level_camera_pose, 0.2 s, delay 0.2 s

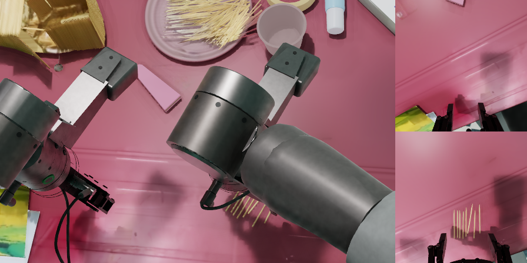R -70 814 190, 0 100 0, 84 0 -54, 66. L -272 799 191, 1 100 0, 84 -1 -54, 39. Camera 862, -16 94 31, 99 17 0
R482704297500600500584500446066 L432700298501600500584499446039

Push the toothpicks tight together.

R484707299500600500584500446066 L432700298501600499584499446040
